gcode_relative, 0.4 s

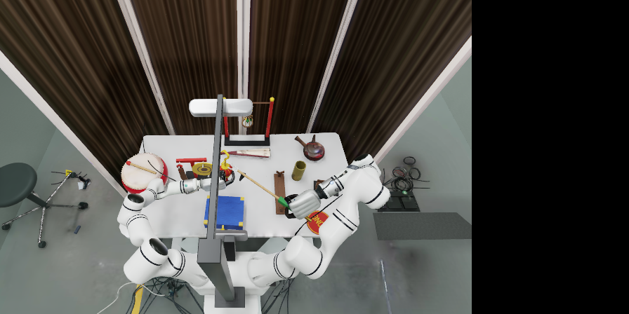R 229 -219 336, 26 29 -92, -75 66 0, 19, tips -9 96 113, -26 114 144, -23 74 84, -38 78 71, -54 82 61. L 437 38 241, 87 -43 -24, -43 -90 7, 61, tips -4 84 130, 11 134 151, 15 79 82, 32 81 74, 49 84 68. Camera -158 -37 1309, 53 2 -85, 1 -100 -2

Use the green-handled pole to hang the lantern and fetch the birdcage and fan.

T1 G91 G1 X-0.6 Y-1.0 Z-1.0 A-0.3 B0.1 C-0.2 S0.0
T2 G91 G1 X5.0 Y3.9 Z9.3 A1.1 B-7.9 C-1.2 S15.0
